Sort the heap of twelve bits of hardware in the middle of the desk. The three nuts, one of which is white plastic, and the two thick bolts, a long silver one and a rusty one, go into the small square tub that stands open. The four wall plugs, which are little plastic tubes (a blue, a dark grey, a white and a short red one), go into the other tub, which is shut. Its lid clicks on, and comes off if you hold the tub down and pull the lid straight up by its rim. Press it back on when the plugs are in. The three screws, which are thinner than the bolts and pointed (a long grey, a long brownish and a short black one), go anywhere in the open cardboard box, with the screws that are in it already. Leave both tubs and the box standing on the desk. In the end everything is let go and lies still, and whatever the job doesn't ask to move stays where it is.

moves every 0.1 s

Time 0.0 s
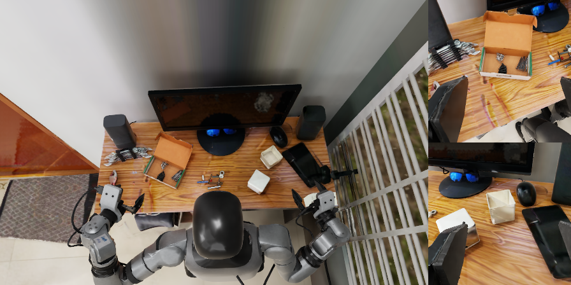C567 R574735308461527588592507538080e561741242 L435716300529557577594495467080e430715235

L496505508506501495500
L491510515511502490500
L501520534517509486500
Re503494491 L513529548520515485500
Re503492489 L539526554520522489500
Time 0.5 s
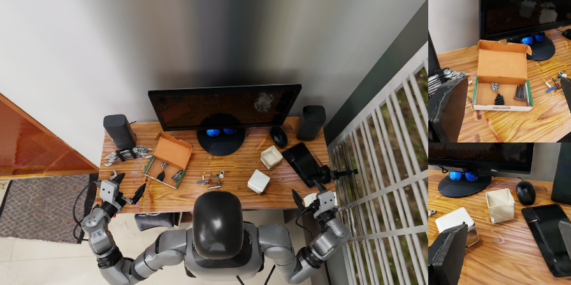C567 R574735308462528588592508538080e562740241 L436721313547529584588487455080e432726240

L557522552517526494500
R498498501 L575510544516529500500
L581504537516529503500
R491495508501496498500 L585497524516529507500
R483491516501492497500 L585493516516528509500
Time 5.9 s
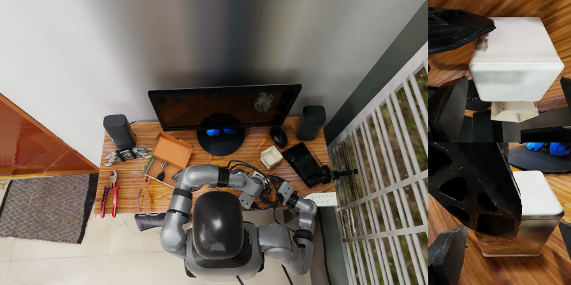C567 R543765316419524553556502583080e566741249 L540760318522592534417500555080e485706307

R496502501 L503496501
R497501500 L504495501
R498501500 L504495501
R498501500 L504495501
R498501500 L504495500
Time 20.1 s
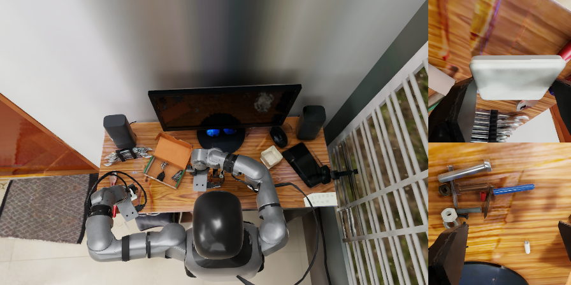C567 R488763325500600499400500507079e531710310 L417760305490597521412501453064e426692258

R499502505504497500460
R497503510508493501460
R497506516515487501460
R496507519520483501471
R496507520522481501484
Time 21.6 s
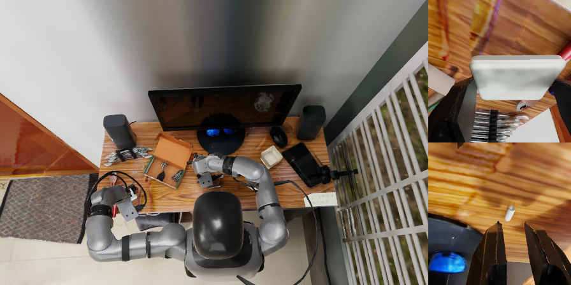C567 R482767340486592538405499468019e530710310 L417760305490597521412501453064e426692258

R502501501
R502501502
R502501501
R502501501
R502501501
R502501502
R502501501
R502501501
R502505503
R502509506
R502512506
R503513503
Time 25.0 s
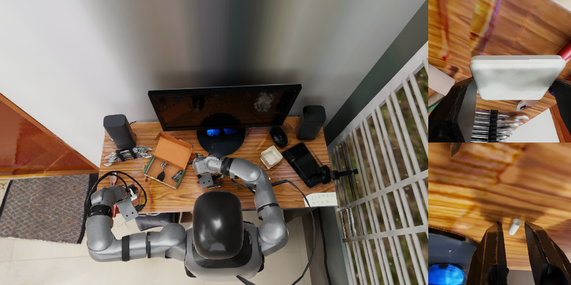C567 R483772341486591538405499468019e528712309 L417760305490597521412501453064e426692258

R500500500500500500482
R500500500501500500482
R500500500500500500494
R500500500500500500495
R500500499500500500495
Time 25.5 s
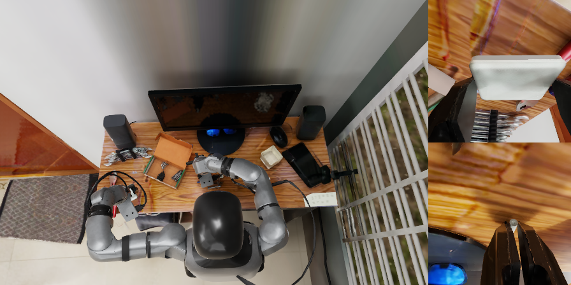C567 R483772341486591539405499469006e529711310 L417760305490597521412501453064e426692258

R499500499500500500495
R501485499
R502469498
R510449492495502500495
R516440485489503500495
R534453475485505499495
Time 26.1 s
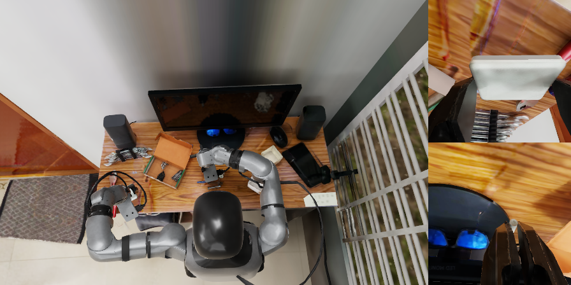C567 R491755342491593535403501474006e538703312 L417760305490597521412501453064e426692258

R546470466482505499495
R556486461482505499495
R558494460481504499495
R559498461482504499495
R559498462483504500495
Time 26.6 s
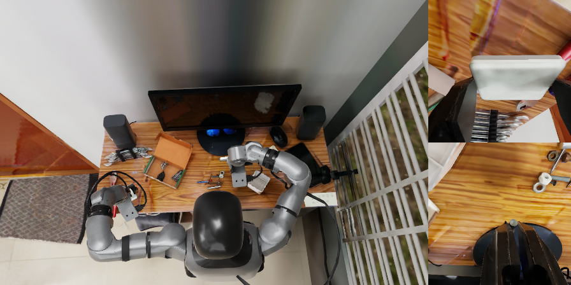C567 R520751329499599511401500487006e561699307 L417760305490597521412501453064e426692258

R557499464486502500495
R555500466489501500495
R536508475493499501495
R520514483497498502495
R506520493500497502495e504504495
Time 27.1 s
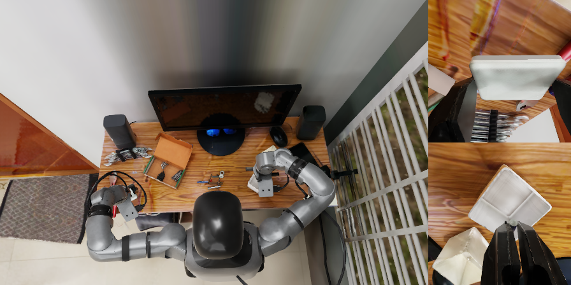C567 R540754319500600499400500491006e575698297 L417760305490597521412501453064e426692258

R502522499
R499526499
R499526499
R501520501
R500514501
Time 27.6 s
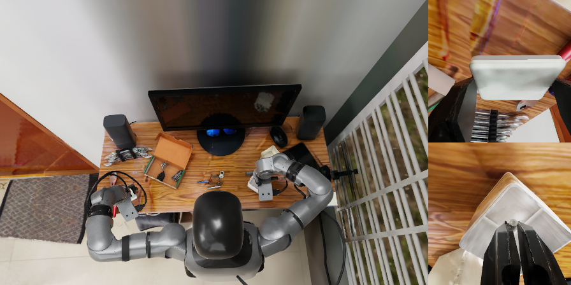C567 R541764318500600499401500489006e575701297 L417760305490597521412501453064e426692258

R500507501
R499503500
hold
hold
hold
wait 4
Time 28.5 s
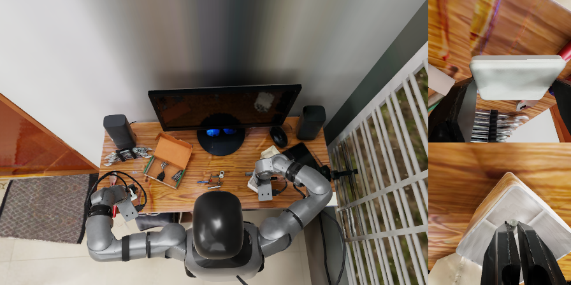C567 R541766318500600500401500489006e575702297 L417760305490597521412501453064e426692258

R500500499499500500514
R500499499499500500513
R500483500500500500509
R500466500
R482455500498517504500
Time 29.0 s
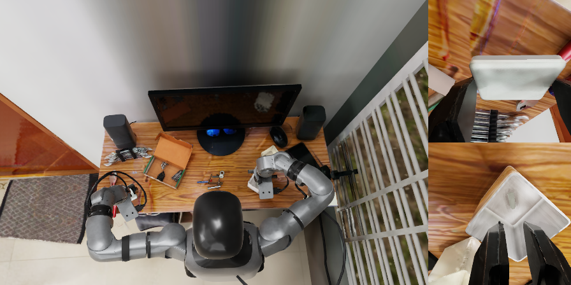C567 R541760319500600500400500490017e575699297 L417760305490597521412501453064e426692258

R463454499494533508500
R446473499492548511500
R440490500491553511500
R439502502491556510500
R442502506493558509500
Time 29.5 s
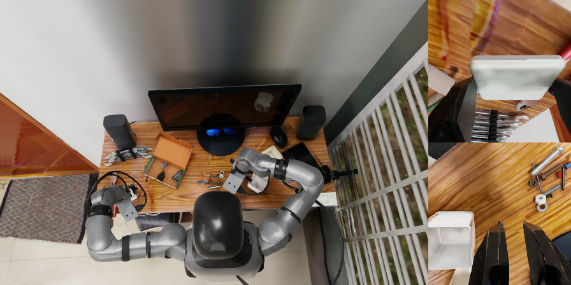C567 R515751318482598493419490558017e565699304 L417760305490597521412501453064e426692258

R444507508494558509500
R446511509494558508500
R450522510495553508500
R456529513495550506500e445556498
R469525514499534503500
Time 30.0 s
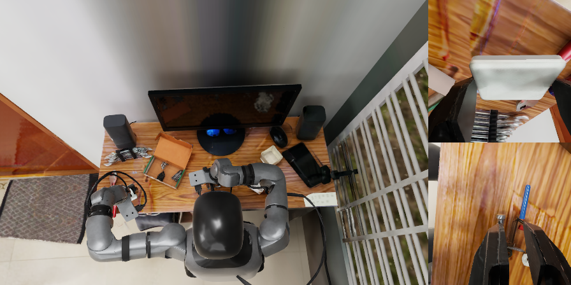C567 R489761315468595497482497598017e543716310 L417760305490597521412501453064e426692258

R481518518503519501500
R494508516505508500500
R496502508503502501500
R498498505
R498498504
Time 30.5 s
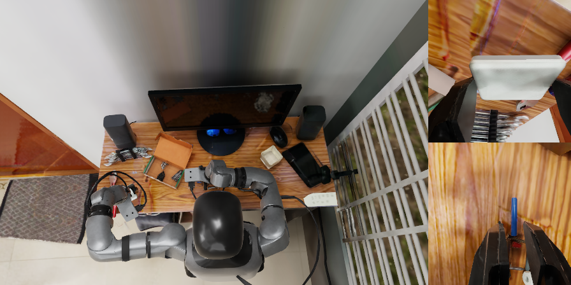C567 R486765318468595502494496600017e538721308 L417760305490597521412501453064e426692258

R498498503
R498497503
R498498503
R498498503
R498497503
R498497502
R498497503
R498497503
R498497503
R498504504
R497511505
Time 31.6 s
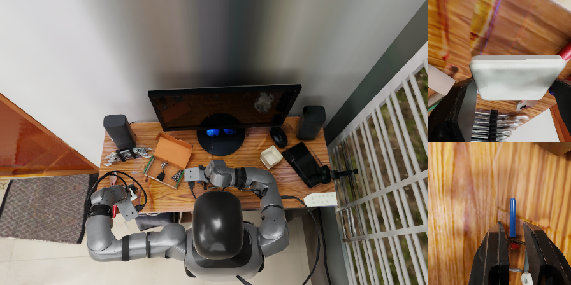C567 R486766319468595503494495600017e538722308 L417760305490597521412501453064e426692258

R498516504
R498516502
R499512502
R498508502
R498503502
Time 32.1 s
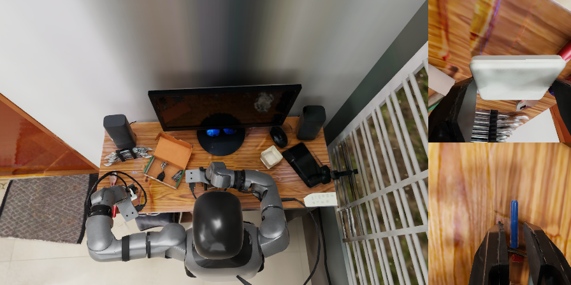C567 R486772320468595503494495600017e538725306 L417760305490597521412501453064e426692258

R499501501
hold
hold
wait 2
R499500500501500500483
R499500500501500500483
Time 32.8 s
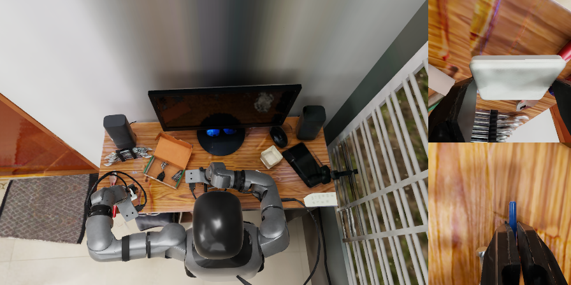C567 R486772320468595504494494600006e538725306 L417760305490597521412501453064e426692258

R499500500500500500495
hold
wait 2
R502483501
R504467501500499499496
R516447497500497495496
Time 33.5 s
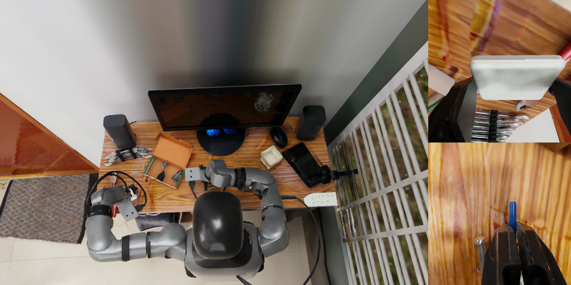C567 R487765321469595505493492599005e540720308 L417760305490597521412501453064e426692258

R529439495499497491496
R553455491498496488496
R567477483494494487496
R575496483494493486496
R574500485496492486496
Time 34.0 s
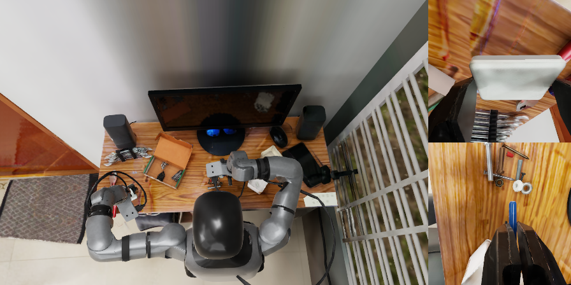C567 R514749320487599504487494599005e556699309 L417760305490597521412501453064e426692258

R573504487497492489496
R571504489498492491496
R550512492498494495496
R530518494499495498496
R512524498
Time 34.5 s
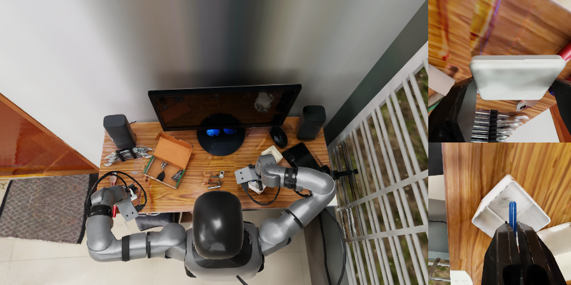C567 R539754317497600501479499598005e574693297 L417760305490597521412501453064e426692258

R506524502
R501525503
R503524504
R503519504
R503514503
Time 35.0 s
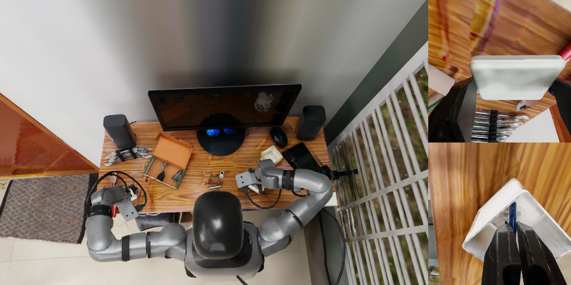C567 R539764317496600501478498598005e574698298 L417760305490597521412501453064e426692258

R502508503
R502503502
R502501502
R503500501
R503500502
R503500501
R503500502
R503500501
R503500501
R503500501
R503501502
R503501502
R503500501
R502500501
R502500501
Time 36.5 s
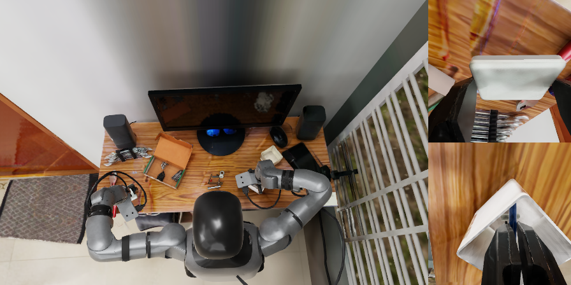C567 R539766317496600501478498598005e574699298 L417760305490597521412501453064e426692258

R503500501500501499514
R503500501500501499512
R502485501500501499509
R502470502
R487457500500502503500
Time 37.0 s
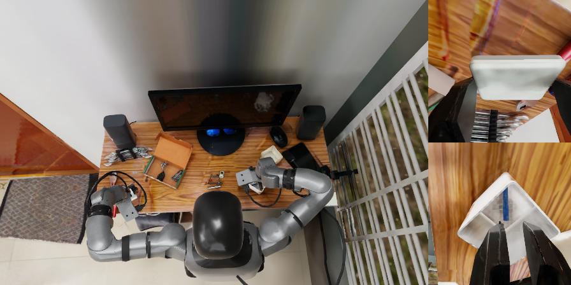C567 R539759319497600504478496597016e573697299 L417760305490597521412501453064e426692258

R473453497499502507500
R451471494499502510500
R438491494499503512500
R432509495499504513500
R437516500501506512500
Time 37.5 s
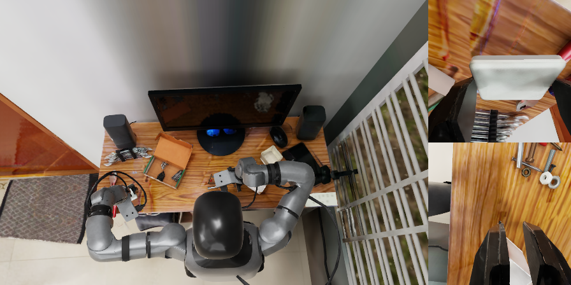C567 R514753314481598500476496597016e561701307 L417760305490597521412501453064e426692258

R446522502501506510500
R455527504502506508500
R471524507502505504500
R480519508503504502500
R492511507502503500500
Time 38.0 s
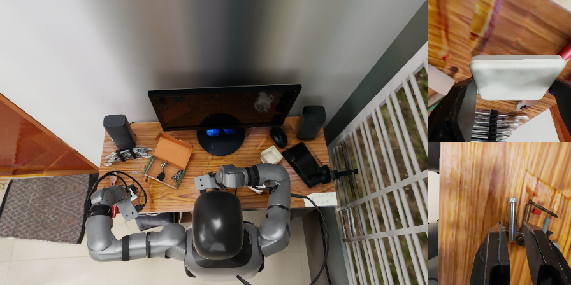C567 R496764313472596501481494598016e547714310 L417760305490597521412501453064e426692258

R498505504e498499501
R501500504e501495501
hold
hold
hold
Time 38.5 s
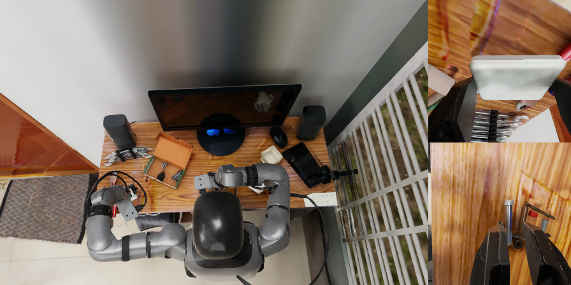C567 R496764314472596503482492598016e547715310 L417760305490597521412501453064e426692258

hold
R500506499
R500513498
R500518498
R500517500
